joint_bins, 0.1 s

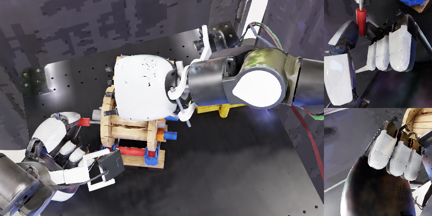R joints -9 -76 66 -160 20 59, 483 -5 131, 1 0 -100, -38 -93 0, 11, tips 33 88 69, 33 51 73, 25 75 6, 39 75 -6, 52 74 -22. L joints 25 -61 62 16 45 -122, 511 133 98, 93 -34 -13, -11 5 -99, 11, tips 23 -86 66, 22 -48 68, 23 -72 9, 39 -70 -3, 56 -67 -12. Camera 171 74 698, 47 -14 -87, -29 -96 0

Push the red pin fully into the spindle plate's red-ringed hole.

128 128 128 128 128 128 0 128 128 128 128 128 128 128 128 128 128 128 128 128 128 128 128 128 128 128 128 128 0 128 128 128 128 128 128 128 128 128 128 128 128 128 128 128
